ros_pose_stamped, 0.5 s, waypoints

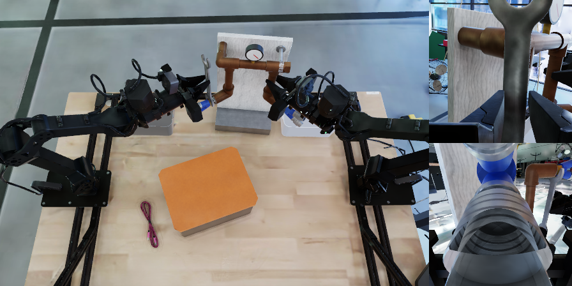R 219 -118 313, 69 72 1, -72 69 3, 23. L 200 70 339, 53 -84 5, -85 -53 7, 17. Camera -316 40 1032, 43 0 -90, 0 -100 -1
right_pose: {position: {x: 0.2190, y: -0.1185, z: 0.3129}, orientation: {x: -0.266, y: 0.653, z: 0.288, w: 0.648}}
right_gripper: {position: 0.0234}
left_pose: {position: {x: 0.2002, y: 0.0697, z: 0.3386}, orientation: {x: 0.616, y: -0.313, z: 0.621, w: 0.370}}
left_gripper: {position: 0.0172}

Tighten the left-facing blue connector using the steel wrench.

right_gripper: {position: 0.0000}
left_pose: {position: {x: 0.1542, y: 0.0392, z: 0.3270}, orientation: {x: 0.503, y: -0.480, z: 0.694, w: 0.186}}
left_gripper: {position: 0.0000}
